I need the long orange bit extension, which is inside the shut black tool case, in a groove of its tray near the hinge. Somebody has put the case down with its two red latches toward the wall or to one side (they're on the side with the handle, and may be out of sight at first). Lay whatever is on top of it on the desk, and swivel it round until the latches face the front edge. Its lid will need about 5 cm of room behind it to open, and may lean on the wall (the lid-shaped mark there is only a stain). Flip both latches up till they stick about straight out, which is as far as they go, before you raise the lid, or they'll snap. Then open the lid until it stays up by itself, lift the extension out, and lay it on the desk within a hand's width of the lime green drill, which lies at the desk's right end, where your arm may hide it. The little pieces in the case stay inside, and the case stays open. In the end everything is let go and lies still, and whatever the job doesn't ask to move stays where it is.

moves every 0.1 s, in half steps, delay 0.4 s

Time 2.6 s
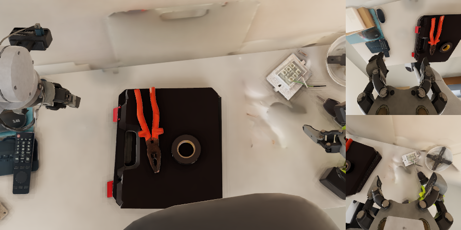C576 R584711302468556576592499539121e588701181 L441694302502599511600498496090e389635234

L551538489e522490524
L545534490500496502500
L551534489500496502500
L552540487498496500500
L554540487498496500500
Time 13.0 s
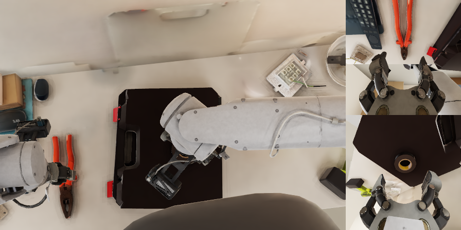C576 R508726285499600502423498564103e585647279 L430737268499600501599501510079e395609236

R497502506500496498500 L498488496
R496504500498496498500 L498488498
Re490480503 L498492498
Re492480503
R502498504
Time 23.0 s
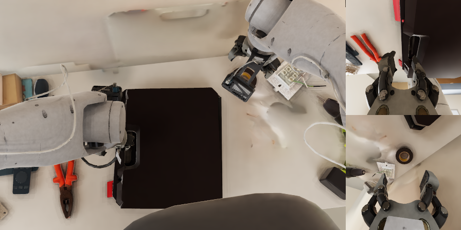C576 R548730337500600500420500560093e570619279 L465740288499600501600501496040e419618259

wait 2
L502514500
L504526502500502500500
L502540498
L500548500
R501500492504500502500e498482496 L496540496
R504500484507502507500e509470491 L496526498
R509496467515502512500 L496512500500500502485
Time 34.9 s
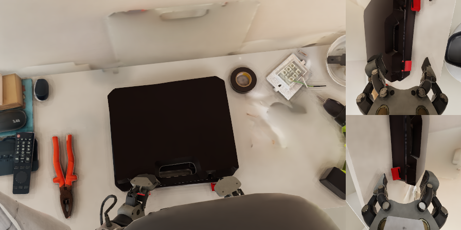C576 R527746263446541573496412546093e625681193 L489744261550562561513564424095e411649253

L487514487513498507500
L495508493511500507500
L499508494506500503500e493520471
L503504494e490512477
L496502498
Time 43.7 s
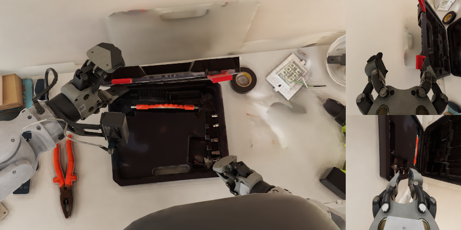C576 R525736277438555555490424565021e628679203 L478672317572518567503596471095e381636218

R467488553481514486500e399568546 L495498556504492502500
R465488547485514488500 L495502550502494502500
R475490528492506495500 L497500530
R481492514494502499500e488502541 L498500522
R491500511492504495500e499494546 L500500524
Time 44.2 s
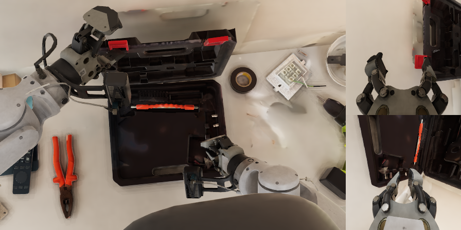C576 R520736289456575550488440579021e610696210 L476670333567517573503597475095e385638227

R497500512 L501496510
R497498506 L503490490
Re518488520 L504486482
Re524484524 L503484486
R504502500 L503486490
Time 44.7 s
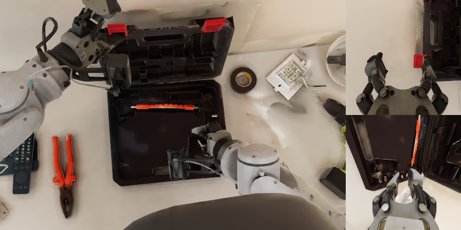C576 R516734295463581546490447584021e600702219 L475671341565518574502597475095e388639231

L503486492
L503486490
Re516486518 L503486490
Re520486520 L501488492
L500492496
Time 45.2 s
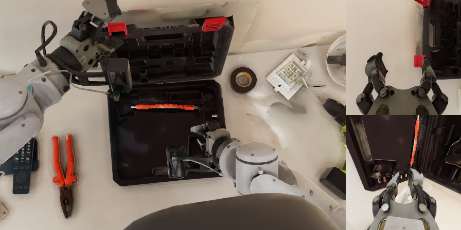C576 R515734295463581546490447584021e601700223 L476669338565518574502597475095e386638229

L500494498
L502496500
L502496500
hold
L502496500
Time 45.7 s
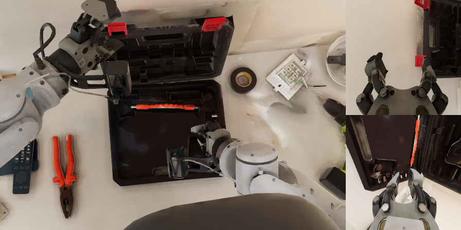C576 R515734295464581546490447584021e603699225 L476667336565518574502597475095e386637228

hold
hold
hold
hold
R495502506498500498500 L492500497
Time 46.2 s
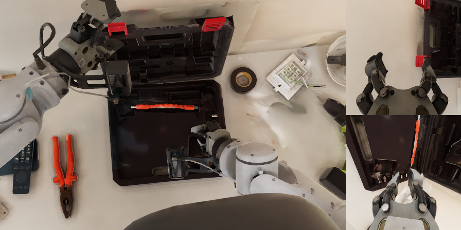C576 R515734295463581546490447584021e603699226 L476666336565517574502597475095e385637227

R489504511494502495500 L482500494
R476506522487504493500 L461500490
R465506529481506490500 L447502487
R456504538479512488500e420498581 L437504484
R450506541477514486500e417484590 L435504482
R453504548477512484500 L434504481
R451504545477512486500 L434506481
R462502555480510482500 L432506481
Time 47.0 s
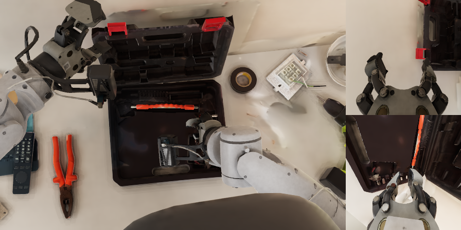C576 R512737299472589537491459591021e593700234 L468666333565517574503597475095e383636222

R463504553478510482500 L432506481
R463502549480508482500e417422572 L435508484
R468500539483504486500e419440546 L443508486
R475498528489502491500 L457508490
R483500514492502495500 L463508490
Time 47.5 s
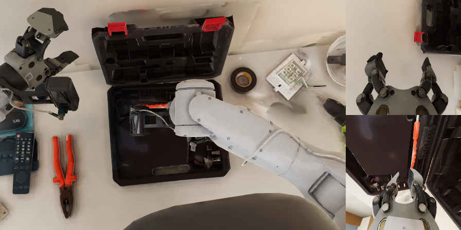C576 R501741308488598517498483599021e577687260 L453665329566517574503597476095e380634211

R485500505 L469508491
R490500503496500498500 L471508491
R492500503 L477508492
R492498503 L480508494
R492498501498498498500 L484506496
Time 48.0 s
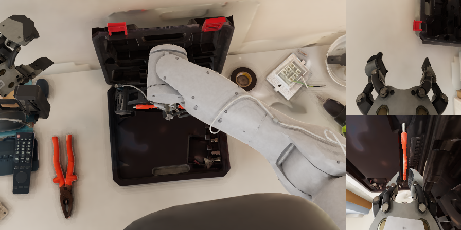C576 R496742315498600505501495600021e562675269 L441665326565517574503597476095e378633204

R494500499 L486506497
R496498500 L484506494
L484506494
L486508497
L492508497
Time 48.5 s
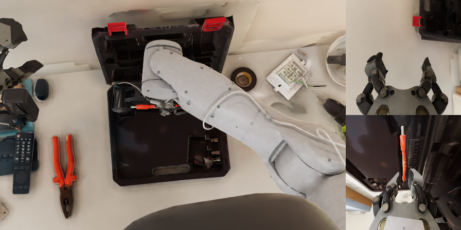C576 R495742316500600502501498600021e559674270 L437665324565517574503597476095e378633202

L494508497
L496506498
L496506498
L496506498
L498506498
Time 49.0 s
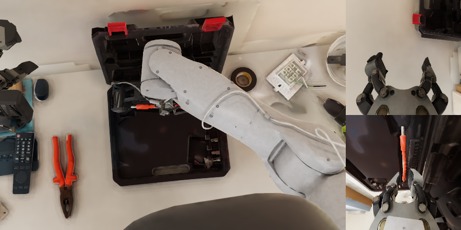C576 R495742316500600502501498600021e558673270 L435665324565517574503597476095e378633201

L498506500
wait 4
R500514500
R498526500
R500544498
R502554498
R504542496
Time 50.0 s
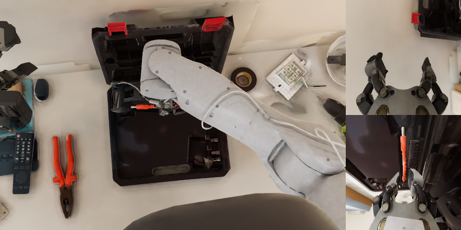C576 R494742316500600503501497600021e558673270 L434666324565517574502597475095e378633201

R504526496e493518485
R502512500500500500479e495516489
R502512496498502502480
R504508496498502500487
R504508496498502500487
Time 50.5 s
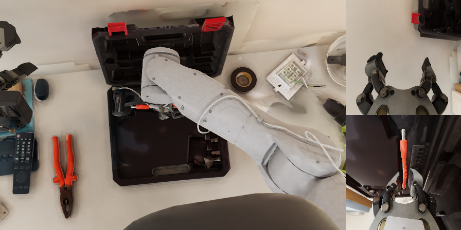C576 R494750316500600503500497600020e556675268 L434666324565517574502597475095e378633201

R504508496498502500487
R504498496
R504488496
R504464498
R502444504
R497450508
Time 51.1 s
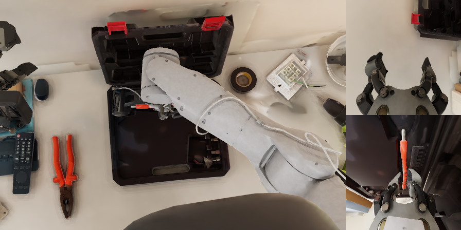C576 R494751316500600503500497600014e555676267 L434666324565517574502597475095e378633201

R501464508
R505482507
R505492509
R504498504
R502498502
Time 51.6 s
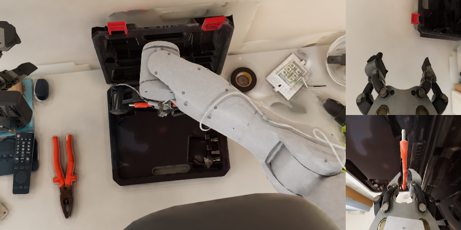C576 R493742315499600501501499600014e558674269 L434666324565517574502597475095e378633201

R502498502
R502498502
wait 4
R508500499
R515500495
R533500491
R546500486
R560502486
R564502484
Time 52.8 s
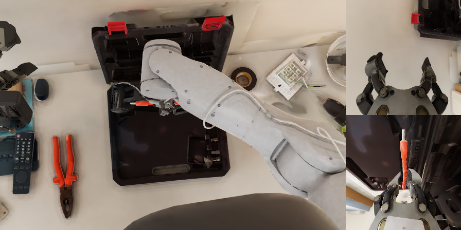C576 R495741315500600502501498600013e561672271 L434666324565517574502597475095e378633201

R566502482
R566504480
R566504478
R564504478
R564504478
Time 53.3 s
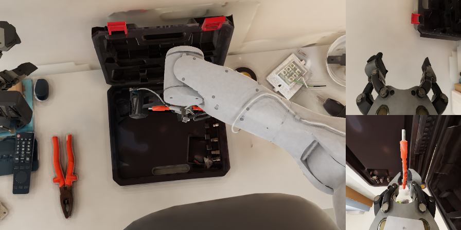C576 R507740312499600502501498600013e575672271 L434666324565517574502597475095e378633201

R564504478
R564504480
R562502480
R564502478
R564502478e556506463
